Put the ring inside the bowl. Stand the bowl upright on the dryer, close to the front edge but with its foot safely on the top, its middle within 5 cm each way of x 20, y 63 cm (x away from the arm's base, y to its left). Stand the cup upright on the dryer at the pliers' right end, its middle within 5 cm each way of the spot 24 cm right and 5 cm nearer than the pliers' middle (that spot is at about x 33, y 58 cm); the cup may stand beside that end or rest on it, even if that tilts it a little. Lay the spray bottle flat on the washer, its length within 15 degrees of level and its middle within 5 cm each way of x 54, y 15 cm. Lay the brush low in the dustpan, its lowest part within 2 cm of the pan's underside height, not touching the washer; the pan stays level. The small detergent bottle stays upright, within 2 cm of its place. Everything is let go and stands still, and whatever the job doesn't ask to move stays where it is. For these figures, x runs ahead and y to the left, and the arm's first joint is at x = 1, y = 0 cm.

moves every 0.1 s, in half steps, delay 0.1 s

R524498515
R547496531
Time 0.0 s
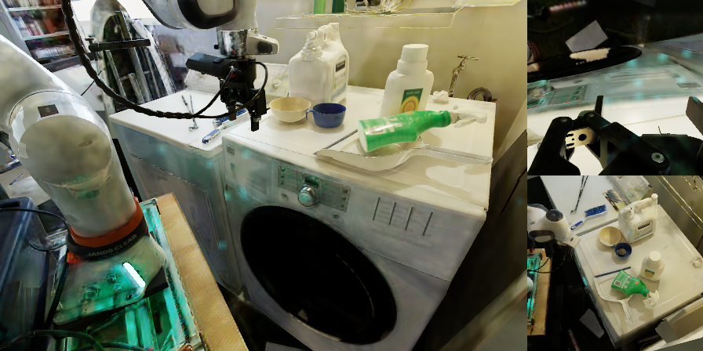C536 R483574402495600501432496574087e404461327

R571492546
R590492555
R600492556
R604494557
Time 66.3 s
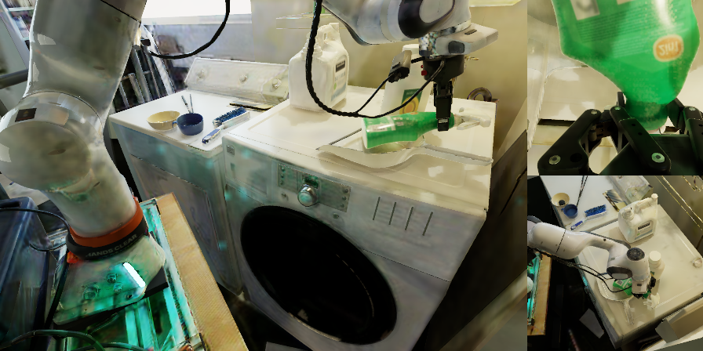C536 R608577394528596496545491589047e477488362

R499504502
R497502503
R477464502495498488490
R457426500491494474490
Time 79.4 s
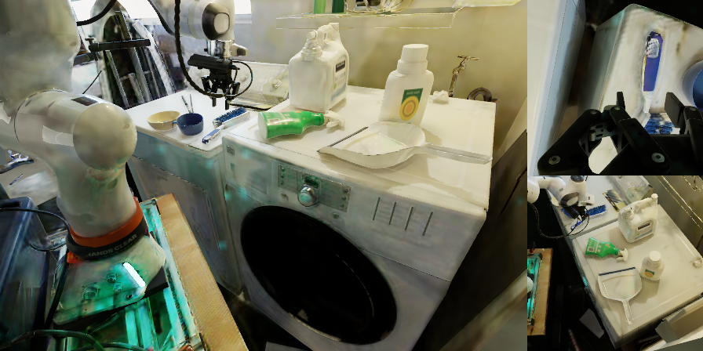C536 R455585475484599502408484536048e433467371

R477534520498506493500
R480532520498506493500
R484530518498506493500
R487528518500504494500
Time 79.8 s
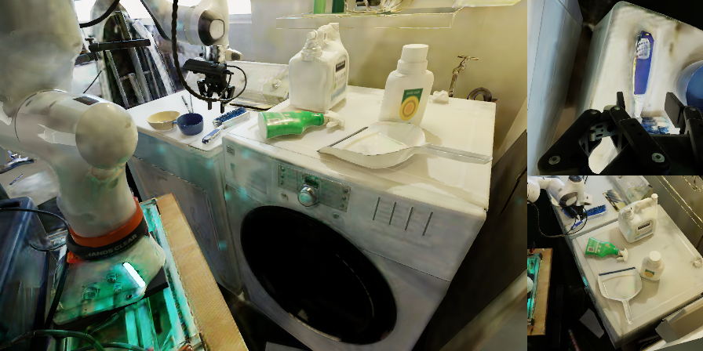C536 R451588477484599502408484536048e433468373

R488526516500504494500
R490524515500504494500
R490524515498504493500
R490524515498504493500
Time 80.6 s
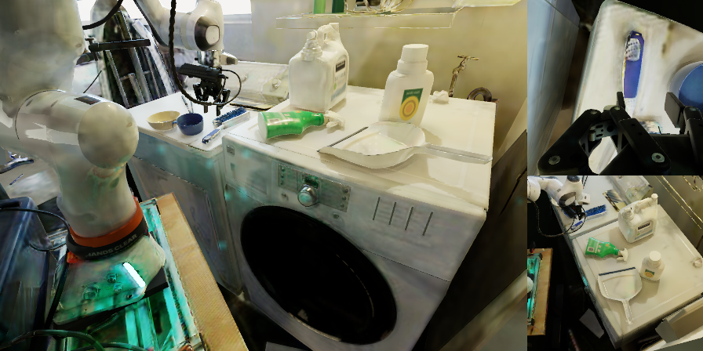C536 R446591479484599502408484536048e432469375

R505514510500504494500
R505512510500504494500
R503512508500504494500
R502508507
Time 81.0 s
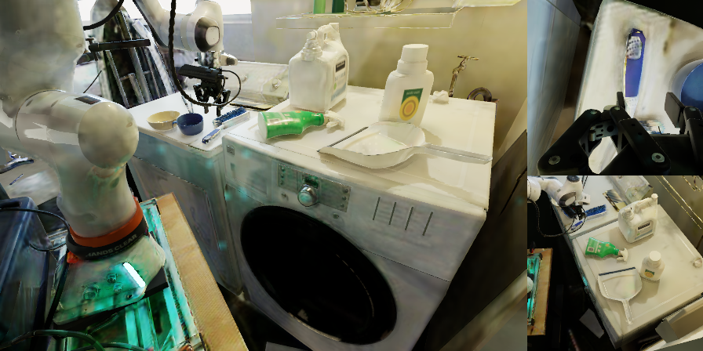C536 R446592479485599502408485537048e432469375

R502504504
R503500503
R503498503
R504496501
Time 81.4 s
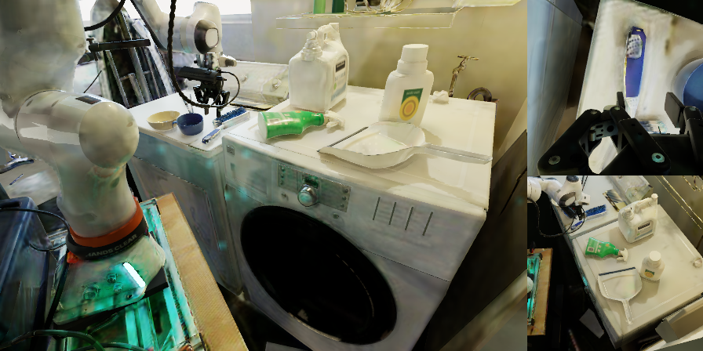C536 R446593480487599502408487538048e432470376

R504498501
R503498503
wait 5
R503522505503504500500
R508542512506508500500
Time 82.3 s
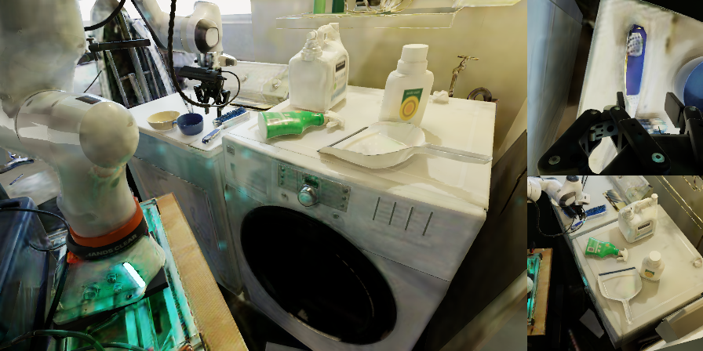C536 R447593480487599503408487538048e433470377

R504560514506508500500
R498572509504506501500
R492576503
R489574501
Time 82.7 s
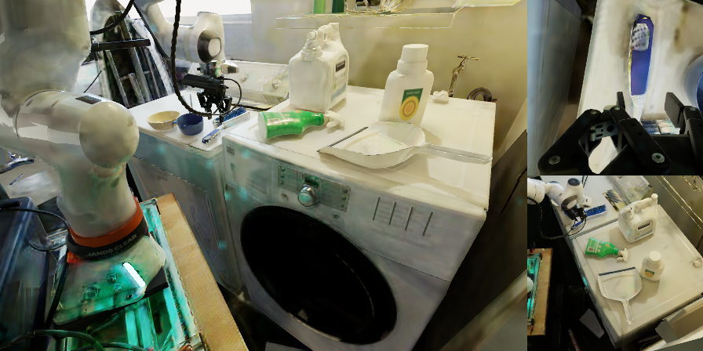C536 R448601482487599505409486540048e434473380

R487568499
R487562499
R489546498
R491534498
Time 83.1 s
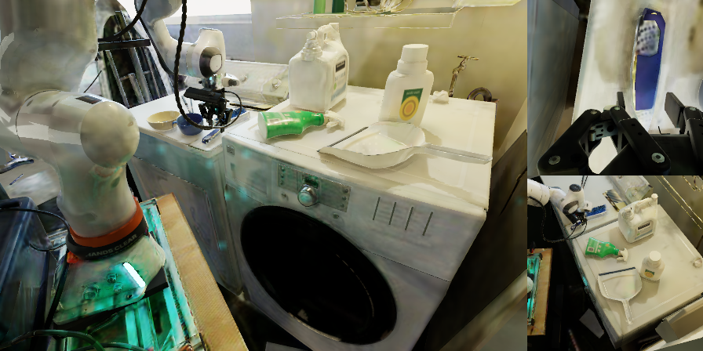C536 R446611483487599505409486540048e435477386

R494518498
R497506497
R497502497
R497502497
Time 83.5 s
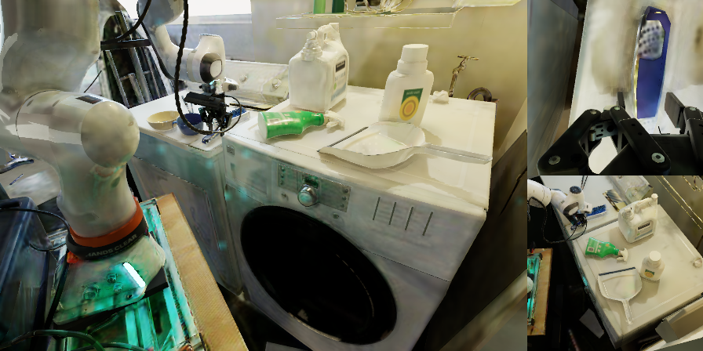C536 R446614483487599505409486540048e436478387

R497502495500502500460
R497502495500502500460
R495502493500500500460
R495504493499500502464
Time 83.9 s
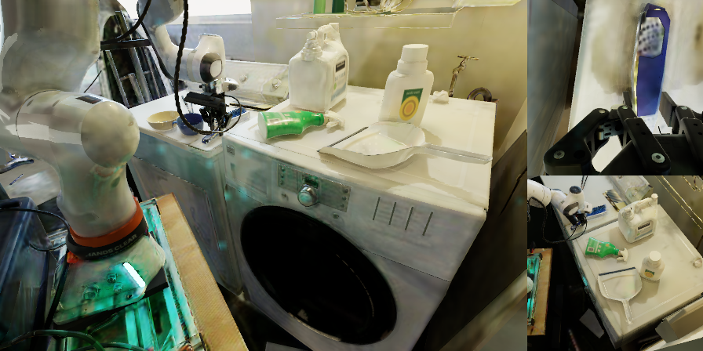C536 R446614484487599506410486541033e436478387

R495504493499500502469
R494504492499500502469
R495504493499500502469
R495504493
R495504493
R495504493
R495504493
R495476493
R498448493
R500418494
R502390494
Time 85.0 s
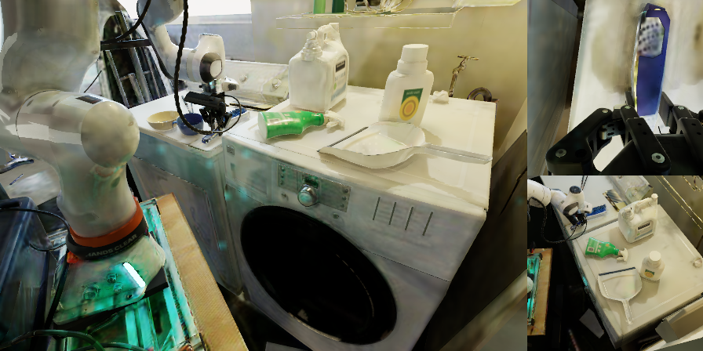C536 R446613484487599506410486541031e436477387

R505372488
R509366481
R515372465
R519382451
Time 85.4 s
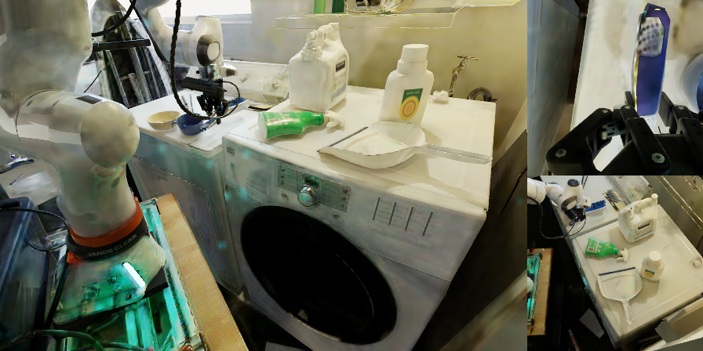C536 R447600483488599506410486541031e433472380

R524396433499502502490
R523408419
R524416409
R523420403500500503490
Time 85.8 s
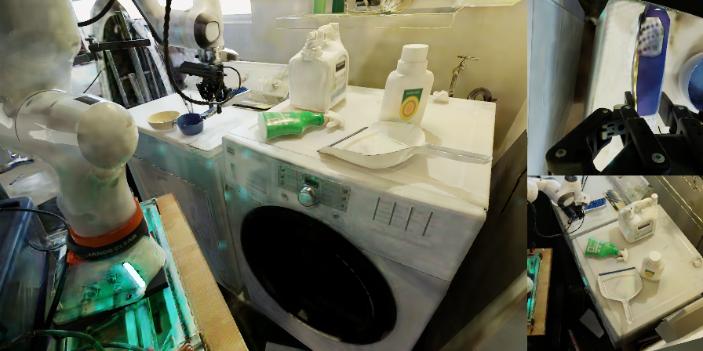C536 R451588476489599506411487543031e431467370

R525420402
R525422402
R527422402502498504490
R527426402502498504490
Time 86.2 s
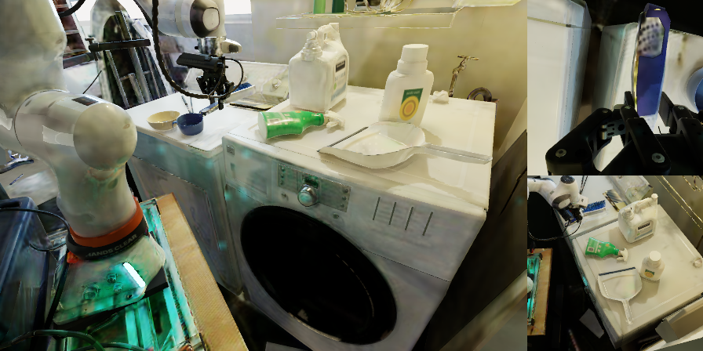C536 R455580464489599505411488545031e428462359

R532430403503496505490
R533432404503496505490
R539436407503496505490
R541440408502496504490
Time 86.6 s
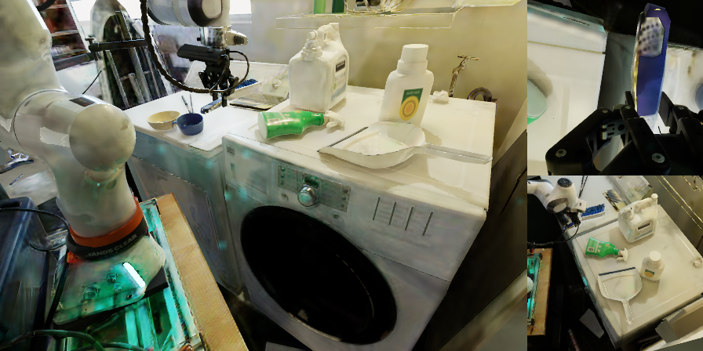C536 R461574452489599505412488546031e424460348

R544446411500496506490
R547450413500496506490
R552456416500496506490
R558458418499496504490
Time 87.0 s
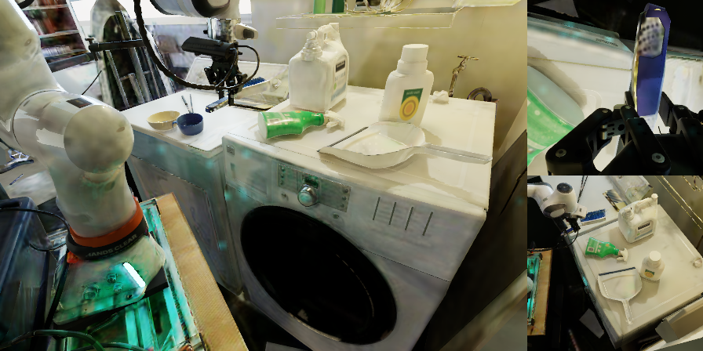C536 R469569440487599504413487548031e422459340

R563464419499494504490
R567466420497494503490
R568470422497494503490
R570472423497494503490
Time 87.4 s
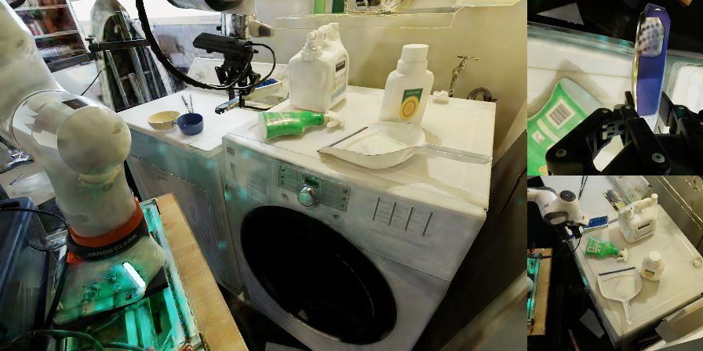C536 R478567429485599503414486550031e421459336

R570472423497494503490
R571470424497494503490
R573468426497494503490
R576466428497494503490
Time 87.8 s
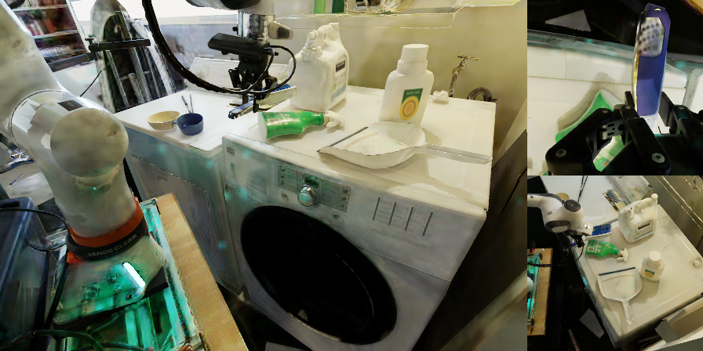C536 R488568418484599502415485551031e422459335

R578464430496494505490
R581466432495494503490
R582468434495494503490
R584472435495494503490
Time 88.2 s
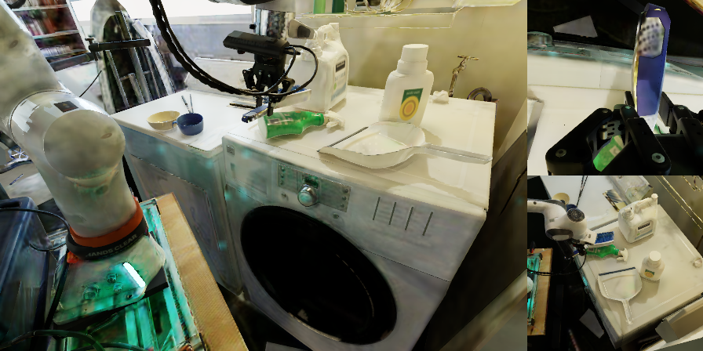C536 R498566407483599501416485552031e423459334

R586474435495494506490
R588476433495494506490
R589474432493494505490
R589474432493494505490
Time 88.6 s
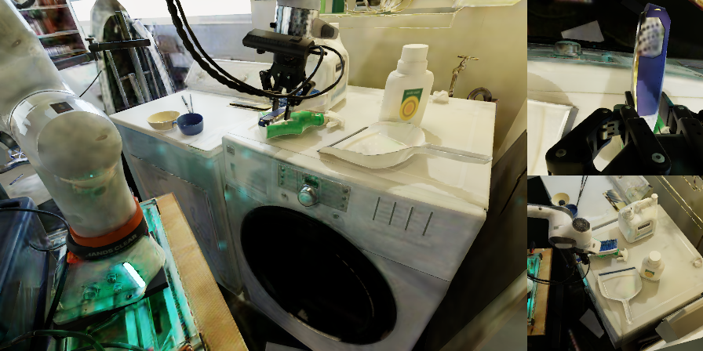C536 R509566398482598500417485553031e426459336

R588474433493494505490
R588474433495494506490
R589474432495494506490
R590474430495494506490
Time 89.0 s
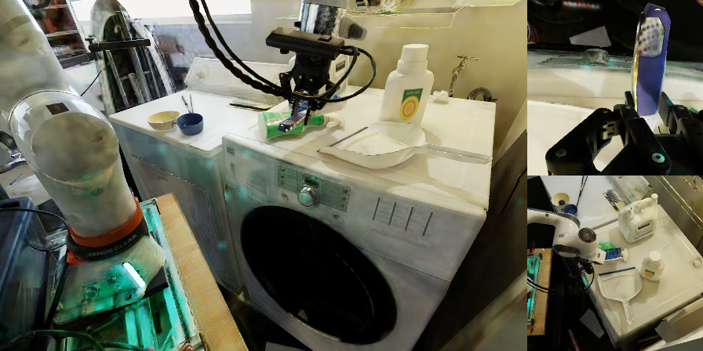C536 R520566388481598498417485554031e431460339

R589474429493494505490
R589474429492494506490
R587476430492494506490
R589478432493494508490
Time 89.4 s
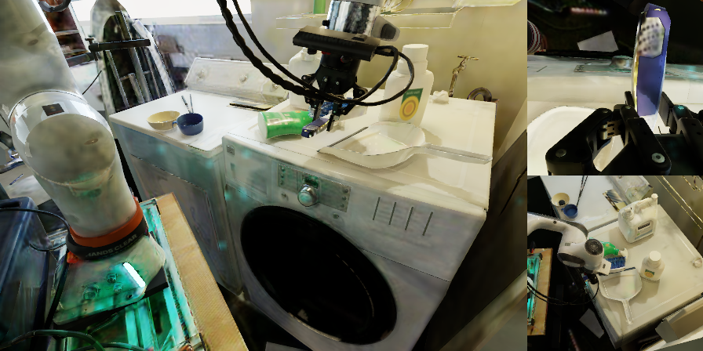C536 R529565379479598497418485555031e436461342

R588492433493494508490
R582504436495494506490
R562502456498494506490
R549512471500494506490
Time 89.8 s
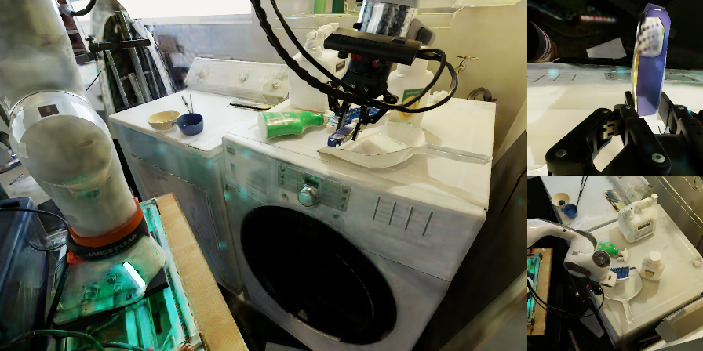C536 R541567368478597493419486556031e444463346

R540514482502494504490
R536516489503494503490
R536514489504494501490
R534504495507494501490
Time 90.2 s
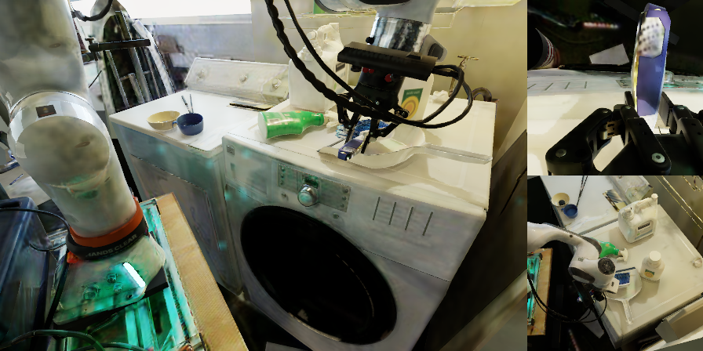C536 R544573364476597490419486556031e449465349

R531500498507496501490
R530498499506496500490
R528498501507496498490
R527500500507494498490
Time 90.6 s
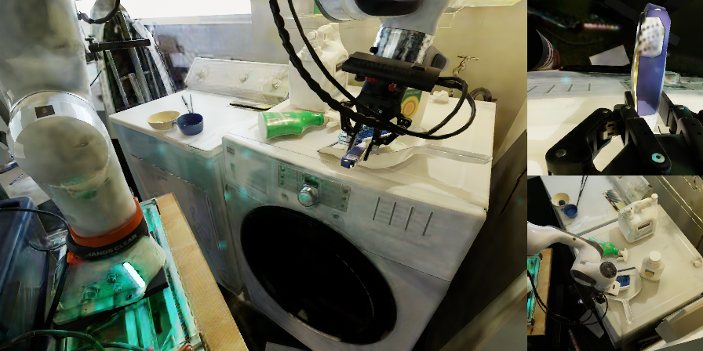C536 R545576363475596490419485556031e451466351

R526502501507494498490
R524502500508496499490
R523498501508496499490
R521496500506496500490
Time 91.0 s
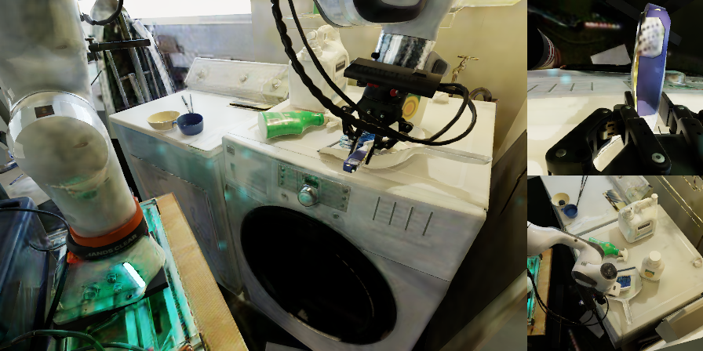C536 R546578362476596490419485556031e452467351

R520494502506496500490
R520494502506496500490
R520492502506496500490
R520492502506496500490
R518492500
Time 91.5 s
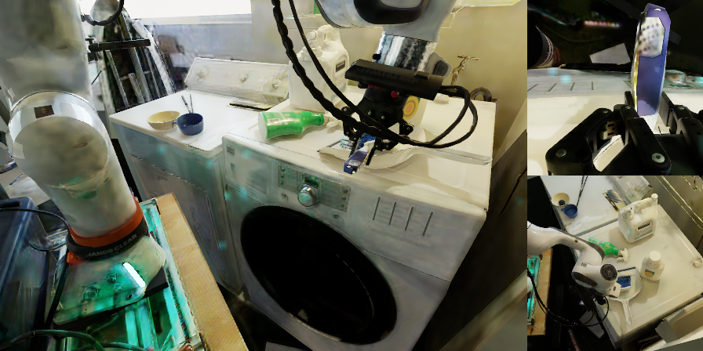C536 R547578362476597491418485556031e453467351

R514492502
R507492501
R502494501
R496494502
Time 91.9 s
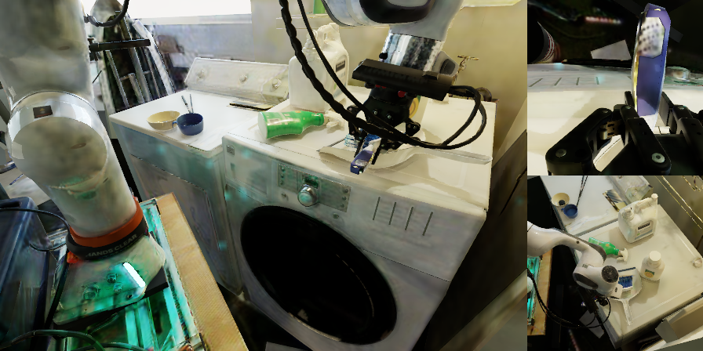C536 R550578362477597492417484554031e454468352

R493496502
R493496502
R492496501
R493496502
R494496500
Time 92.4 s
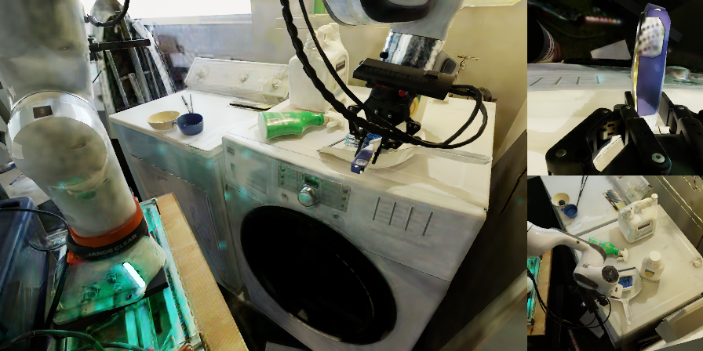C536 R550578362476597492417484554031e454468352

R496496502
R497498500
hold
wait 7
R497498500500500500524
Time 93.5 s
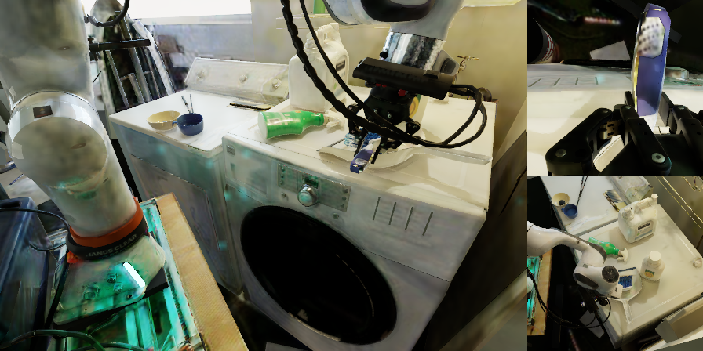C536 R549577362476597492418484554031e454468352

R497498500500500500524
R497500500500500500524
R497502500500500500517
R497504500500500500508
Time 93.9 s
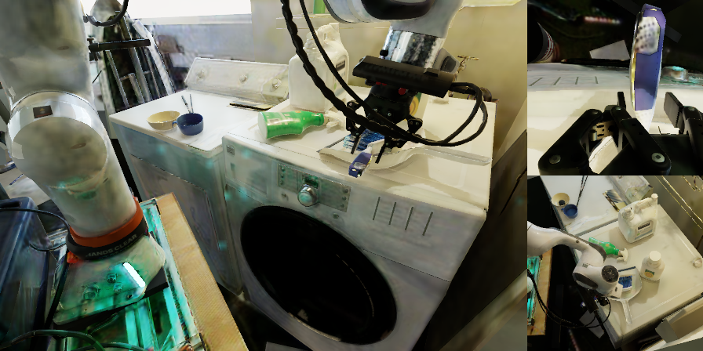C536 R549577362476597493417484554050e454468352

R497506500
R497506500
R498506499
R498504499
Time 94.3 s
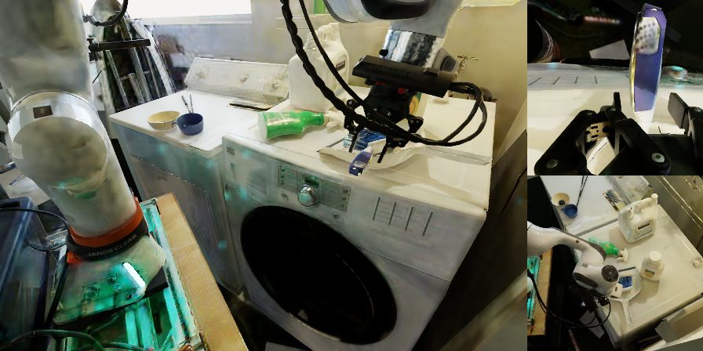C536 R549577363476597493417484554055e454468352

hold
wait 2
R497474497
R492446493
R485418490
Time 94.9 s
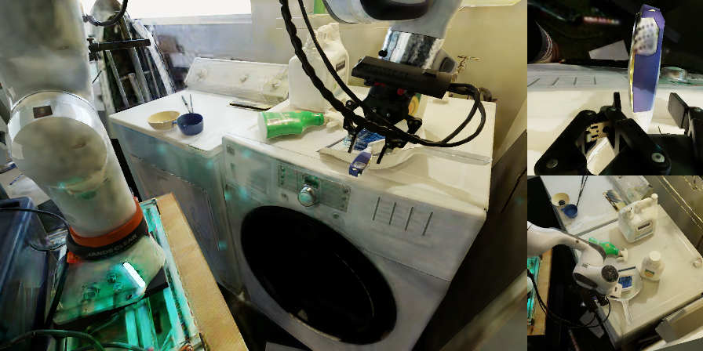C536 R548576363476597493417483554055e453467351

R483398486
R483390480
R484388478
R490416481493502499500
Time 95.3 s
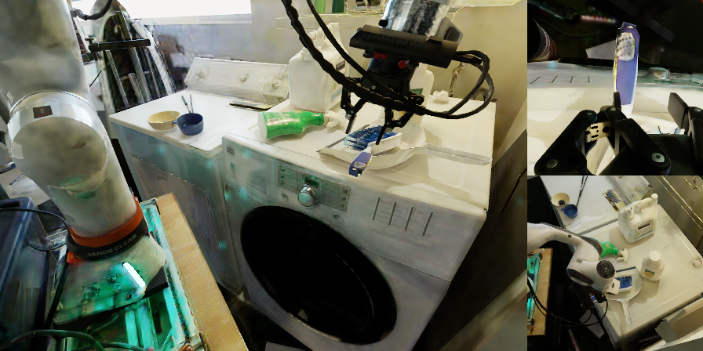C536 R546564362476597495417482553055e448464347

R496444483493502499500
R501472487492502501500
R503488487492504501500
R506494490492504501500
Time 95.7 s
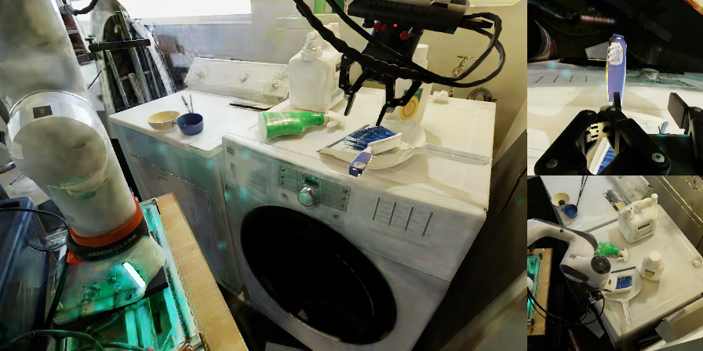C536 R544555361476597496417482552055e444463344

R506494490492502501500
R506494490492502501500
R506494490492502501500
R507494492492502501500
